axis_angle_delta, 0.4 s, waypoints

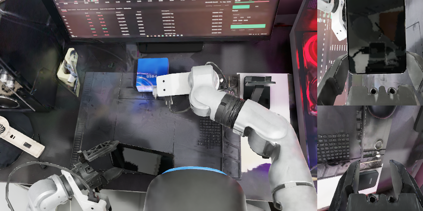R 372 -4 95, 39 -3 -92, 92 8 38, 41. L 168 190 149, 59 -75 -30, -47 -2 -88, 78. Camera 2 8 856, 38 12 -92, 5 -99 -11

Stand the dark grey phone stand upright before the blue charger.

right position: -0.3 -5.1 2.4; rotation: -0.83 -0.03 -0.56 19.6; gripper: 4.0
left rotation: 0.67 -0.69 -0.28 0.1; gripper: 5.0
